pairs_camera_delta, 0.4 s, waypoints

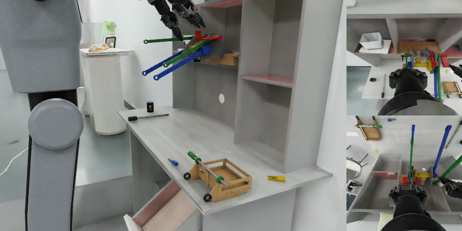R 96 -319 927, 69 56 46, -39 -25 89, 37. L 32 -325 1105, 52 73 44, 39 25 -88, 8. Camera 410, 0 -96 -28

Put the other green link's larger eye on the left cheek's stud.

R: position x=+0 y=+0 z=+0 rotation rx=+0.1 ry=-0.1 rz=+0.1 grip=-1 | L: position x=+4 y=+2 z=-8 rotation rx=+0.0 ry=-0.1 rz=-0.1 grip=-8
